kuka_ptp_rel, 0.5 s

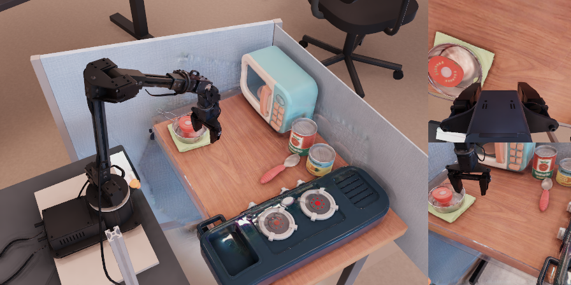R joints 16 8 24 -2 54 -1, 283 82 78, 2 1 -100, 31 -95 0, 51. Camera -21 -607 869, 29 61 -74, 90 -44 -1

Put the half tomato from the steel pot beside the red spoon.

PTP_REL {A1 7.23, A2 2.14, A3 -2.14, A4 -0.24, A5 0.67, A6 -11.91}
